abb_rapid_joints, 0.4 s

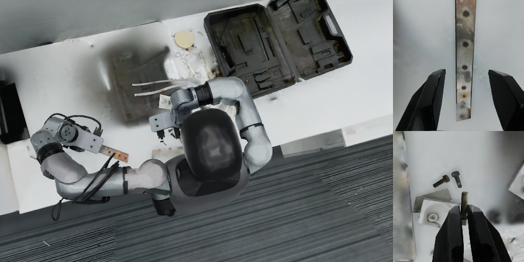R joints -103 -13 75 0 107 84 -22, 172 32 74, 0 6 -100, 100 2 0, 5. L joints -96 103 -116 23 -9 -57 -59, 163 325 82, -13 -18 -98, -84 54 1, 42. Camera 0 133 1023, 14 -17 -97, -20 -97 14
T_ROB_R: MoveAbsJ [-103.2,-13.4,74.8,-0.2,107.4,83.7,-21.6], vmax, fine, tool0;
T_ROB_R: g_MoveTo 5.2;
T_ROB_L: MoveAbsJ [-95.5,102.9,-116.2,23.1,-8.8,-57.3,-59.4], vmax, fine, tool0;
T_ROB_L: g_MoveTo 41.9;

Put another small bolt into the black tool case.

T_ROB_R: MoveAbsJ [-102.6,-33.8,76.1,-19.4,93.3,82.9,-2.6], vmax, fine, tool0;
T_ROB_R: g_MoveTo 0.0;
T_ROB_L: g_MoveTo 42.2;
